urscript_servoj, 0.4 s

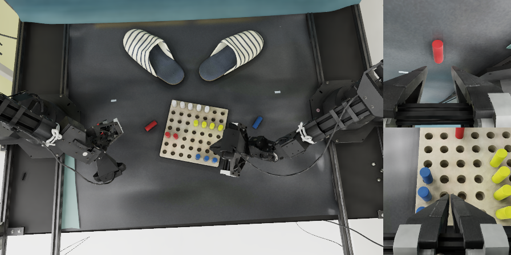R joints 27 15 41 78 -30 -47, -101 -45 44, 18 73 -66, 97 -24 0, 0. L joints -31 -1 54 19 64 24, -24 307 44, 47 21 -86, -37 93 2, 30. Camera -219 23 875, 22 -1 -98, -5 -100 0
servoj([0.4737, 0.2623, 0.7136, 1.3625, -0.5244, -0.8118]) # right
rq_move(255) # right
servoj([-0.5468, -0.0165, 0.9405, 0.3351, 1.1245, 0.4220]) # left
rq_move(138) # left

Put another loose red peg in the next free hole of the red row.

servoj([0.4710, 0.2675, 0.7229, 1.3683, -0.5245, -0.8141]) # right
servoj([-0.5523, -0.0155, 0.9298, 0.3370, 1.1269, 0.4124]) # left
rq_move(137) # left
